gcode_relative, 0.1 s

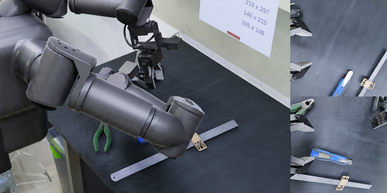R 296 -79 70, 43 -5 -90, 22 -96 15, 63. L 495 39 76, 6 -28 -96, -90 -43 7, 63. Camera -327 -981 1020, 48 63 -61, 80 -60 0

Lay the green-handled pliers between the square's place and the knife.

T1 G91 G1 X-3.0 Y3.7 Z0.3 A-0.8 B1.6 C1.9 S66.9
T2 G91 G1 X7.9 Y12.0 Z-0.4 A1.1 B0.1 C2.5 S67.0
